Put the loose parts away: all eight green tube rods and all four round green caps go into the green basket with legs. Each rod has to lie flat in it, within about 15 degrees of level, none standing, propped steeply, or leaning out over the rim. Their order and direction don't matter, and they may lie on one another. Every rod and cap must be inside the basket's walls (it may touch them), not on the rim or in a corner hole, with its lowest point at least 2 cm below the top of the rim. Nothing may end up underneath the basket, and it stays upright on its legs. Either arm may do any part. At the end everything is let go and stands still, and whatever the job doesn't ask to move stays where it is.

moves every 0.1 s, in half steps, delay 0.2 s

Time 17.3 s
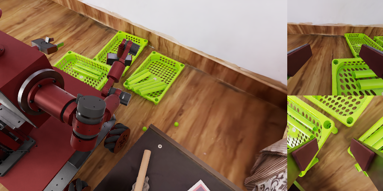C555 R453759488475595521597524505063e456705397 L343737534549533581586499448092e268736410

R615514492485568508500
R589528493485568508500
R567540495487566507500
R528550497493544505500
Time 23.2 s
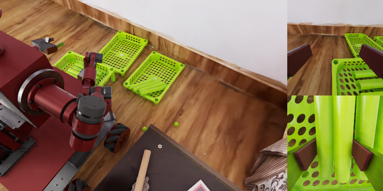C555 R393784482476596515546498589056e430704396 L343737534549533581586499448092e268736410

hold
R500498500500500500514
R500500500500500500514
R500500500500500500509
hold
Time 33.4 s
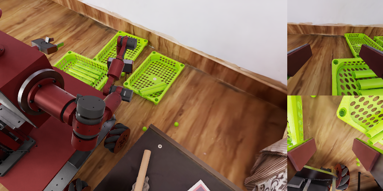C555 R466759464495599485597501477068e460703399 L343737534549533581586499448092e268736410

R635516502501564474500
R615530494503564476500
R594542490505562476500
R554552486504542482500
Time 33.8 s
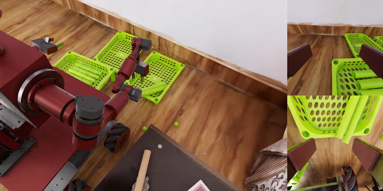C555 R494763464507599486573485434068e470701399 L343737534549533581586499448092e268736410

R520556482503522490500
R505534488500510496500
R498508496e488504499
Re490502501
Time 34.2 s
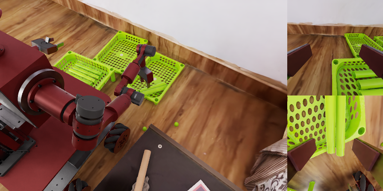C555 R501773461512598486556481419068e472703397 L343737534549533581586499448092e268736410

hold
hold
hold
R501526492
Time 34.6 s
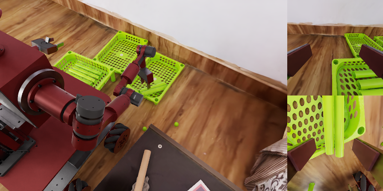C555 R502773461513598485555481419068e471704396 L343737534549533581586499448092e268736410

R499550486500496500500
R496546485
R497534488
R497528490
R497524492
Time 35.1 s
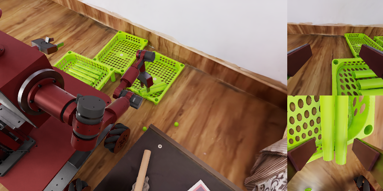C555 R501781459513598486556481420068e470706394 L343737534549533581586499448092e268736410

R497522494
R497520494
R498512496500500500460
R500504498500500500460
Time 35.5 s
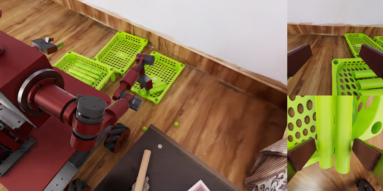C555 R500786457513598486557481420068e470708393 L343737534549533581586499448092e268736410

R500500500500500500460
R500500500500500500460
R500500500500500500460
R500482500
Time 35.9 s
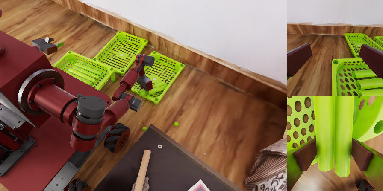C555 R500787457513598486557481420055e469709392 L343737534549533581586499448092e268736410

R500464500
R498440502
R498424504
R495432506
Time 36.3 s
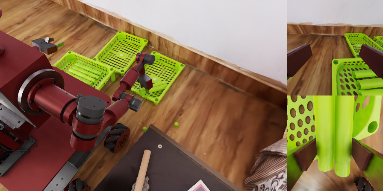C555 R500780456513598486556481420055e469708392 L343737534549533581586499448092e268736410

R497444506502500500490
R500470504
R500494502
hold
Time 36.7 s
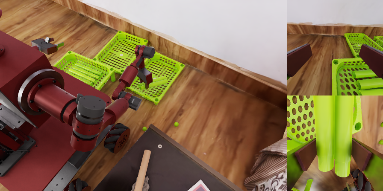C555 R500769457513598486556481420055e468708393 L343737534549533581586499448092e268736410

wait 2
R468494513502484504490
R437488524503468508490
R401484538507452513490
R381482546506440517490
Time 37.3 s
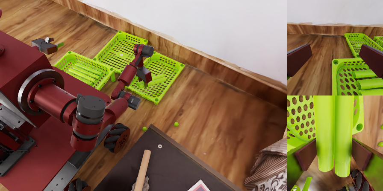C555 R496767459512599488564483425055e466707394 L343737534549533581586499448092e268736410

R372480549508434515490
R370480551511434513490
R370478553513434511490
R370480549513434509490
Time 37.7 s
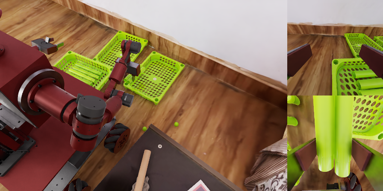C555 R467763470503600499594497467055e456707396 L343737534549533581586499448092e268736410

R372482547515432508490
R373484545515430508490
R377488543517432506490
R381492542520432504490
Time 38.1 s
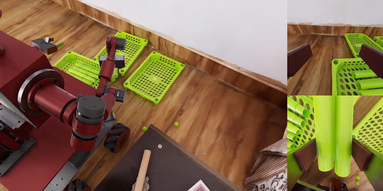C555 R439760481494599509598504520055e446704398 L343737534549533581586499448092e268736410

R390504537520432500490
R398514535520432500490
R412540529520436498490
R427562524524438497490e475506489
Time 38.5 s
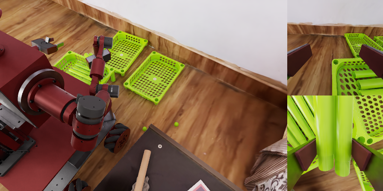C555 R418760489486597518578500563055e439702399 L343737534549533581586499448092e268736410

R454566515516458500490
R479564506508480501490
R492548501504490498490
R498534500
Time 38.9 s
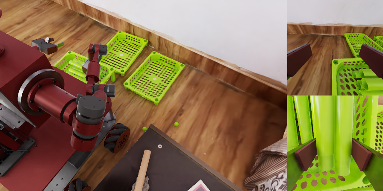C555 R404773494479595525547487587055e435702398 L343737534549533581586499448092e268736410

R498516500
hold
hold
hold
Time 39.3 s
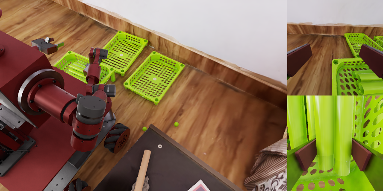C555 R404778493479595525546487588055e435702398 L343737534549533581586499448092e268736410

hold
R500500500500498500514
R500500500500498500514
R500500500500500500509
hold
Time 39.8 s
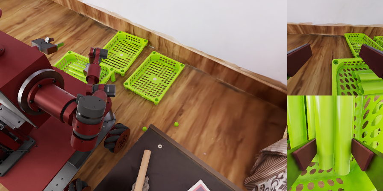C555 R404778493479595525545487588069e435702398 L343737534549533581586499448092e268736410

hold
hold
R507470495496508504500
R513438487491516505500
R527438477481536510500
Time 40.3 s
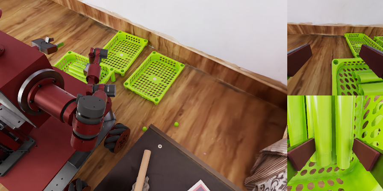C555 R404777493479595524546488588069e435702398 L343737534549533581586499448092e268736410

R541446472472556515500
R548464469470560513500
R550478467469560511500
R554488467469560511493
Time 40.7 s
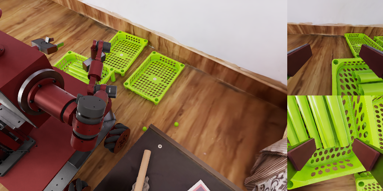C555 R410765488477596516573506569069e437702399 L343737534549533581586499448092e268736410

R556492466469562509493
R560496462467562505494
R560500462468562503500
R563502460468562501500
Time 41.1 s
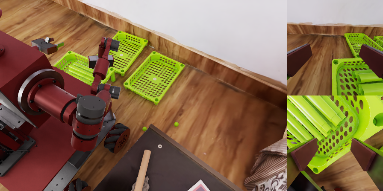C555 R424762479475597502595525517059e443701400 L343737534549533581586499448092e268736410

R563504458468560501500
R563506456468560499500
R565508455468562495500
R565510453469562493500
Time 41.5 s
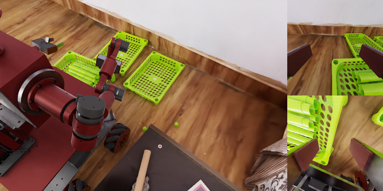C555 R437763470473596490591522464058e449701400 L343737534549533581586499448092e268736410

R563510452467560492500
R564510450467560490500
R564510446467560486500
R564510446467560484500
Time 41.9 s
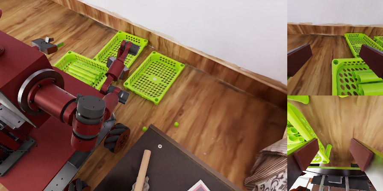C555 R449764461472594481568505427058e454702399 L343737534549533581586499448092e268736410

R562512444467560484500
R560510442468558483500e515512488
R559510438468558481500e513512487
R557510438468558477500
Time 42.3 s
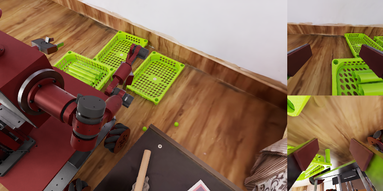C555 R465766448472591469521474406058e460705397 L343737534549533581586499448092e268736410

R557512438468558475500
R557512436468558475500
R555512435468556475500
R553512435471554471500
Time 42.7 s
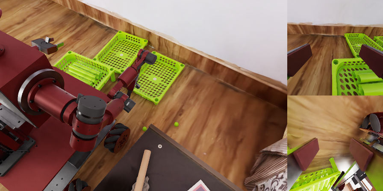C555 R477769434473588460472453416058e464708393 L343737534549533581586499448092e268736410

R551512435471554469500
R547514437469554469500
R545516438469554467500
R543518440472552465500
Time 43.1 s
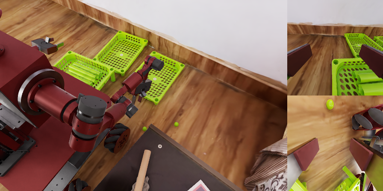C555 R487771422474584453435449445058e467711389 L343737534549533581586499448092e268736410

R540518442472552465500
R536522443472552463500
R532526445470550461500
R526534448472548461500
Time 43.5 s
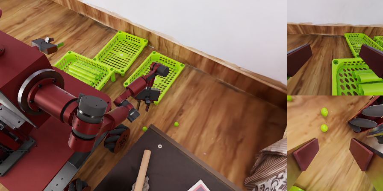C555 R497775408475579444406466495058e471714385 L343737534549533581586499448092e268736410

R521540450474546461500
R510544459481532472500
R501546468486520482500
R498526482493510491500
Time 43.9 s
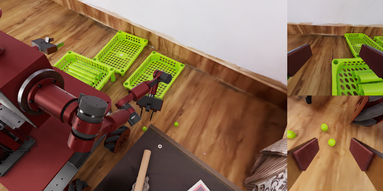C555 R501784397477574437405495530058e473716382 L343737534549533581586499448092e268736410

R500506496
hold
hold
hold
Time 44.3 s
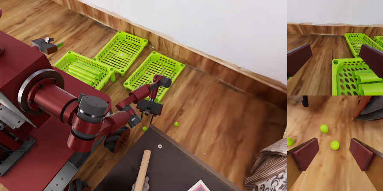C555 R501787395477573436406500534058e474717381 L343737534549533581586499448092e268736410

hold
R497528490
R494558481
R492554479
R494540481
R496528485
R497522490
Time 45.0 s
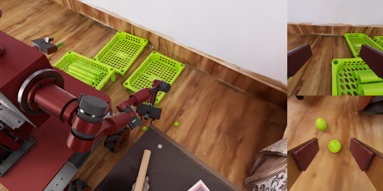C555 R500797392477573436406500534058e474718379 L343737534549533581586499448092e268736410

R499512494500500500460
R498502498500500500460
R500500500500500500467
R500500500500500500474
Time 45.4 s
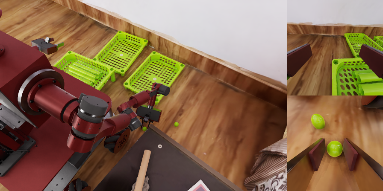C555 R499801390477573435406500534027e475718377 L343737534549533581586499448092e268736410

R500500500500500500474
R500500500500500500474
R502468502498500502490
R501434506496500502490
R504420515489502505490
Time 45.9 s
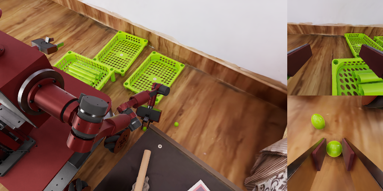C555 R499799389477573435406500534027e475718378 L343737534549533581586499448092e268736410

R506412523483502510490e531452550
R504448515489500507490e519466534
R504488504
hold
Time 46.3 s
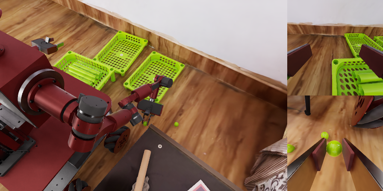C555 R500782393473565429406499535027e476714383 L343737534549533581586499448092e268736410

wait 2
R485492529510494503490
R468484555519488506490
R449474585527482511490
R439468606533476516490
